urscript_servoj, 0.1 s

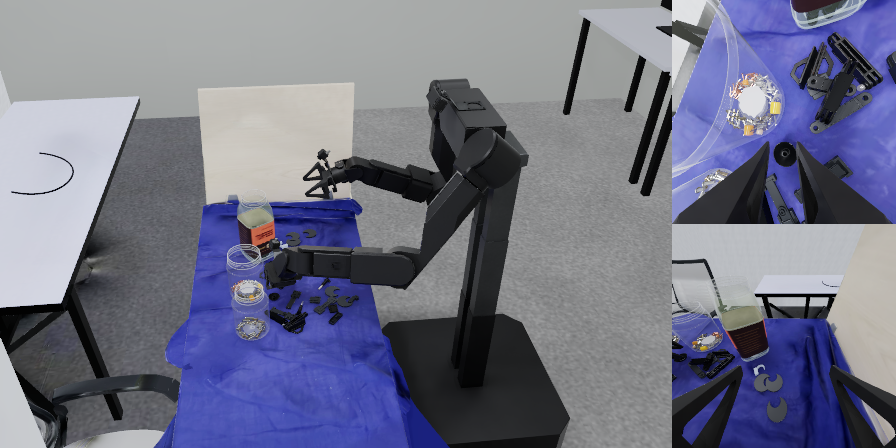R joints 1 6 -1 -113 -6 -1 42, 452 -223 185, 94 2 -34, 2 -100 0, 99. L joints 41 -12 -28 53 2 -48 -42, 578 114 46, 40 -34 -85, -88 -41 -24, 31. Camera 528 1575 1260, -8 -82 -56, -100 10 0
servoj([0.0109, 0.1046, -0.0107, -1.9643, -0.1005, -0.0153, 0.7297]) # right
rq_move(1) # right
servoj([0.7164, -0.2102, -0.4875, 0.9274, 0.0436, -0.8405, -0.7256]) # left
rq_move(177) # left

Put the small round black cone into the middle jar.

servoj([0.0068, 0.1062, -0.0122, -1.9667, -0.1025, -0.0149, 0.7352]) # right
rq_move(2) # right
servoj([0.6946, -0.2230, -0.4138, 0.8797, 0.1348, -0.8538, -0.6811]) # left
rq_move(120) # left
